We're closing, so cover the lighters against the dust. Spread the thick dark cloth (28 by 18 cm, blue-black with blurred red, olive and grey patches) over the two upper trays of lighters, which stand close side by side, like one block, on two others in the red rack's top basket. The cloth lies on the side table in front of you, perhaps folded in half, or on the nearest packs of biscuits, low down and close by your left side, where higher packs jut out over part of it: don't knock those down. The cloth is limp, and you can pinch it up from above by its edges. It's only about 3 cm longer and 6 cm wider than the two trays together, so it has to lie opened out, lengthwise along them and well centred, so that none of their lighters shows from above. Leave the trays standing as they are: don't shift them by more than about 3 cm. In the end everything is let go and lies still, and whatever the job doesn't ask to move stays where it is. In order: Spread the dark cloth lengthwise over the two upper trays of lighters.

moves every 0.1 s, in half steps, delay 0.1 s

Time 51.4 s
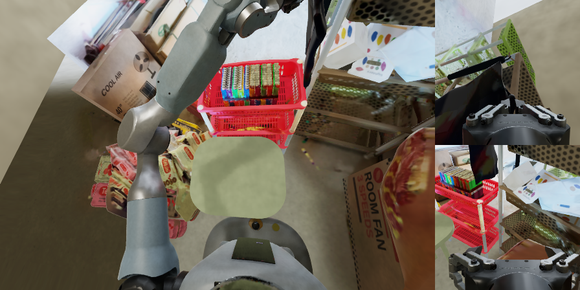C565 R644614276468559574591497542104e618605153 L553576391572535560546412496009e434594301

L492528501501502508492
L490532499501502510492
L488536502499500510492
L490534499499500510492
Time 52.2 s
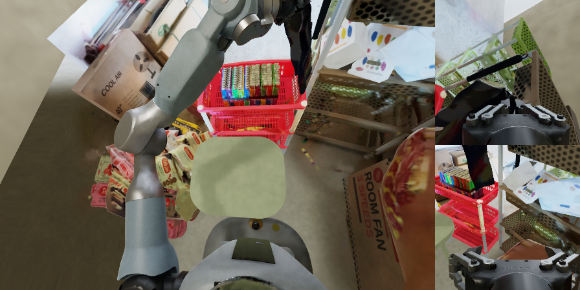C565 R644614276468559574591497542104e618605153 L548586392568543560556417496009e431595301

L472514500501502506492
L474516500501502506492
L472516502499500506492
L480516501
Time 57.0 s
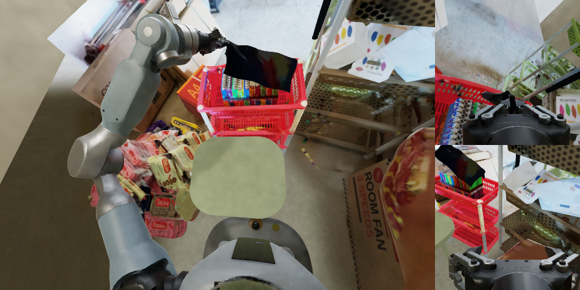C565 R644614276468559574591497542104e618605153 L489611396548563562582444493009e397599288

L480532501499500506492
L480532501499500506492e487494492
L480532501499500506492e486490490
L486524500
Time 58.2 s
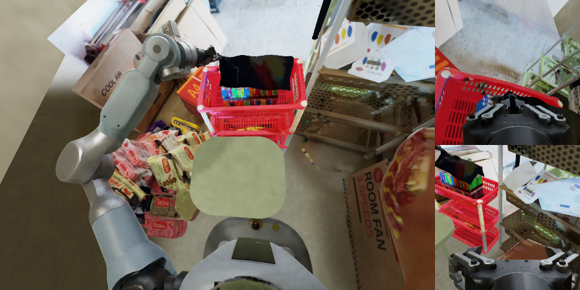C565 R644614276468559574591497542104e618605153 L479626397539568562589455493009e392598285

L490526499499500506492
L488532500499500508492
L490538499499500510492e497484496
L492536499499500510492e497478496
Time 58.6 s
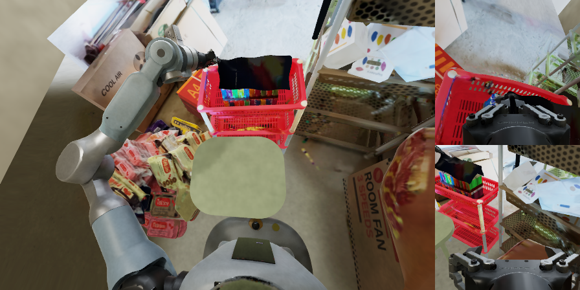C565 R644614276468559574591497542104e618605153 L478630397536569562591459493009e391598285

L488532500499500510492
L488530500499500508492
L488532498499498506492
L486534498497498506492e497486496
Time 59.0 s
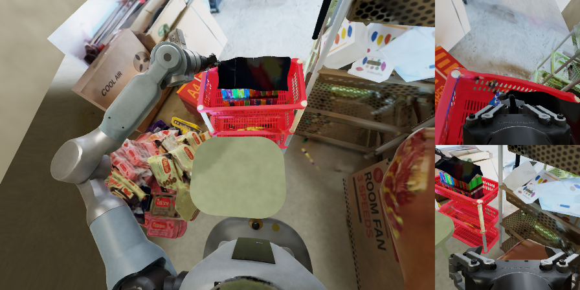C565 R644614276468559574591497542104e618605153 L477633397533570563593463492009e391595284

L486538498497500508492e500482498
L484538498497500508492
L483540496495498509492
L483542496495498509492
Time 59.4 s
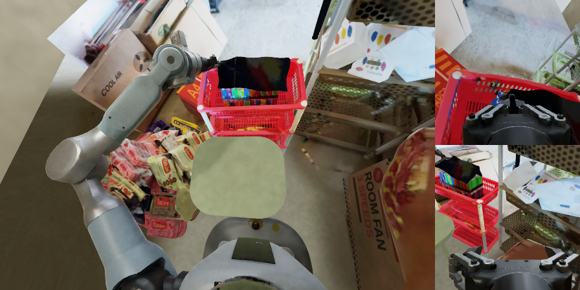C565 R644614276468559574591497542104e618605153 L477634398532570564593466491009e391592284

L483544496495498509492
L483546494495498507492e500484498
L483550494493498509492e502480498
L481550493493498511492
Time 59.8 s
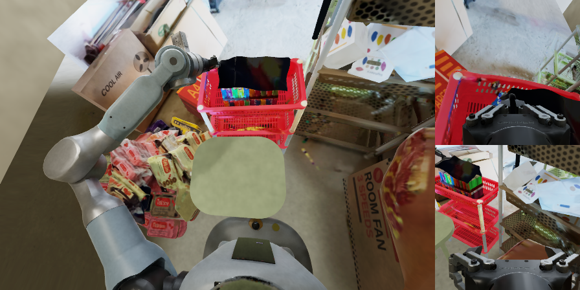C565 R644614276468559574591497542104e618605153 L477635398531570565594467491009e391591284

L481550493493498509492
L479552493493498509492
L479554493493498509492
L479556493493498509492e502490500
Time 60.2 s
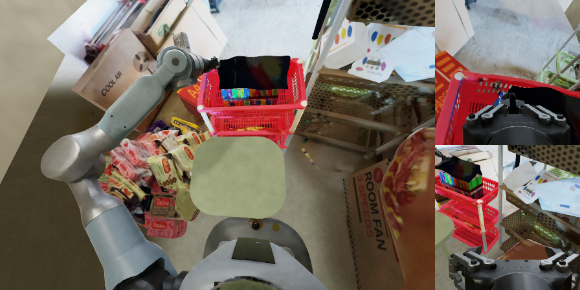C565 R644614276468559574591497542104e618605153 L476636398529570565595469491010e392589284

L479556491493498509492e504486499
L481552491493498511491
L485540494495498507491
L487532494495500505492
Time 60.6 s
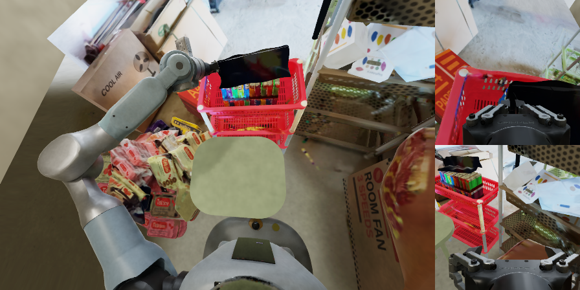C565 R644614276468559574591497542104e618605153 L475641398527572565596472492010e392587284

L487532494495500505492
L487530494495498505492
L487530494495498505492
L487530494495498505492
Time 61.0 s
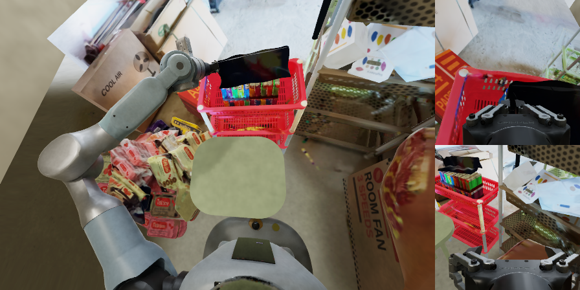C565 R644614276468559574591497542104e618605153 L475641398526572565596472492009e392587284

L487530494495500505492
L487530494495500505492
L487530494494498503492
L487530494494498503492
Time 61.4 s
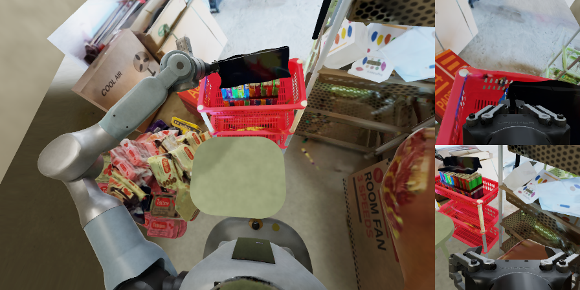C565 R644614276468559574591497542104e618605153 L475641398526572564596472492009e392587284

L487530494495498505492
L487530494495498505492
L487530494495500505492
L487530494494500503492
L487530494494498503492
L487530494495498505492
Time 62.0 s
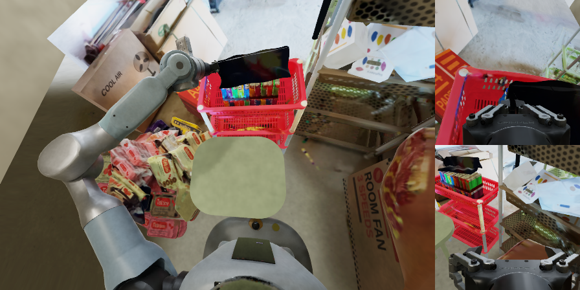C565 R644614276468559574591497542104e618605153 L475641398527572564596472491009e392587284

L487530494495498505492
L489530493495498505492
L487530496497498505492
L487530496
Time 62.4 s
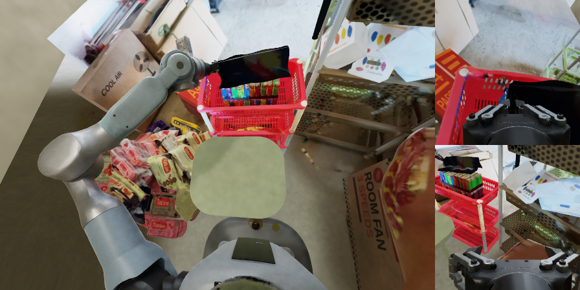C565 R644614276468559574591497542104e618605153 L475641398526572564596473492009e392587284

L489530493494500503492
L489530493494500503492
L487530494494498503492
L487530494494498503492
